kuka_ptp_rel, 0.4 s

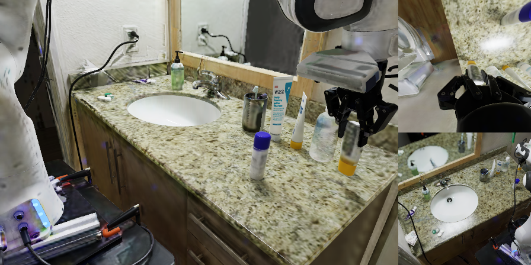R joints -29 26 -17 -99 14 132 -33, 508 -480 131, 18 -8 -98, 35 94 -1, 42. Camera -89 -585 377, 67 60 -43, 68 -74 2

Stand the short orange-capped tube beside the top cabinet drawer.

PTP_REL {A1 -2.59, A2 14.85, A3 1.55, A4 21.98, A5 1.24, A6 -7.02, A7 2.43}
GRIP(3.2)
